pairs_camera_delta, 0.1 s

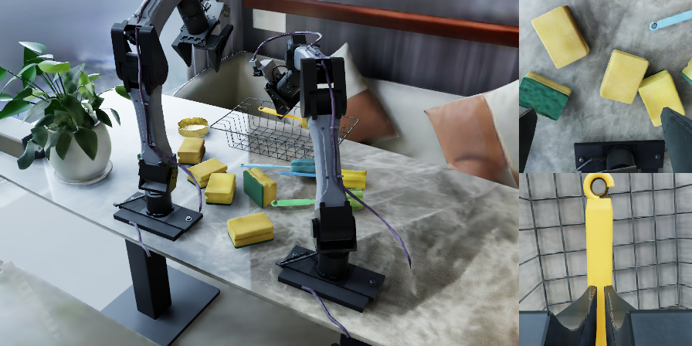R 60 -174 1502, -45 41 79, 52 -60 60, 4. L -148 -289 1345, 25 56 79, 86 24 -45, 87. Camera 757, 0 -85 -52

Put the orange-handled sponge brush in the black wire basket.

R: position x=+1 y=+26 z=+30 rotation rx=+0.3 ry=+3.4 rz=+2.2 grip=-3 | L: position x=+0 y=+0 z=+0
